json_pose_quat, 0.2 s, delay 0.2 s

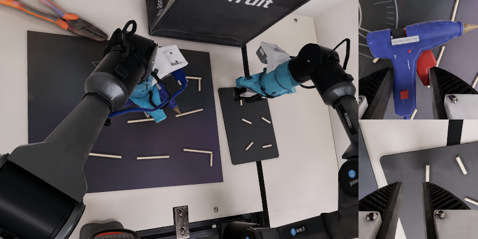R 345 -334 47, -4 1 -100, -5 -100 0, 23. L 334 -44 58, -1 -37 -93, -89 -42 18, 45. Camera 153 195 720, 17 -44 -88, -9 -90 43
{"right": {"position": [0.345, -0.334, 0.047], "rotation": [0.003, -1.000, 0.023, 0.018], "gripper": 0.023}, "left": {"position": [0.334, -0.044, 0.058], "rotation": [0.167, 0.839, -0.510, 0.093], "gripper": 0.045}}

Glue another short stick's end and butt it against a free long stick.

{"right": {"position": [0.339, -0.349, 0.051], "rotation": [0.001, -1.000, 0.022, 0.012], "gripper": 0.024}, "left": {"position": [0.335, -0.044, 0.058], "gripper": 0.000}}
